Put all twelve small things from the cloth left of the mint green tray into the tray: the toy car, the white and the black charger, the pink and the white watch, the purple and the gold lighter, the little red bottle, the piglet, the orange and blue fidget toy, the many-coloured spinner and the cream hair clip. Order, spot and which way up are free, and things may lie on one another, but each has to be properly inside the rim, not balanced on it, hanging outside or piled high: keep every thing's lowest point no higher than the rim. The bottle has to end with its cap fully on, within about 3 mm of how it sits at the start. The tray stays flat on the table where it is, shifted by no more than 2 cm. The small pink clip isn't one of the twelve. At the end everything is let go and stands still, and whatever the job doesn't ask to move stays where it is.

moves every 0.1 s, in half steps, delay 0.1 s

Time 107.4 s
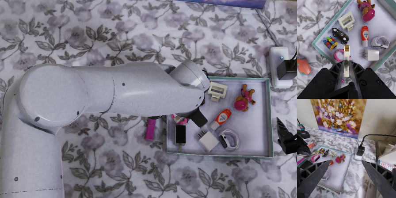C571 R584726320480556580597497526078e621663199 L525759329510599509566500425013e457651302

L556518481500494500490
L539532484
L521540491
L509538495
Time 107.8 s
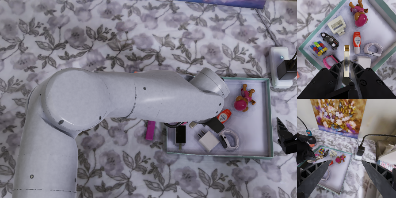C571 R584726320480556580597497526078e621663199 L533764326510599510568500427013e464655302

L503524495
L502520496
L500520500
L499522498
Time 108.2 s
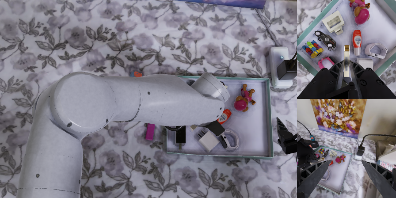C571 R584726320480556580597497526078e621663199 L533768326510599509568500427013e466658302

L502518499
L502516499
L502514499
L499516498
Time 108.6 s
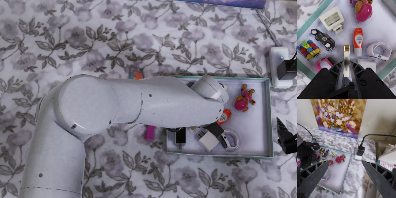C571 R584726320480556580597497526078e621663199 L533770326510599509568500427013e467660301

L500516497
L500510497
L502506499500500500514
L500504500500500500510
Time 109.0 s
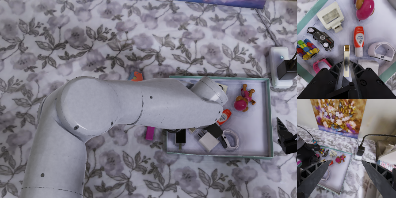C571 R584726320480556580597497526078e621663199 L533772326510599509568500427014e467661301

L500502500500500500507
hold
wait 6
L498458501
L496414501500498500500
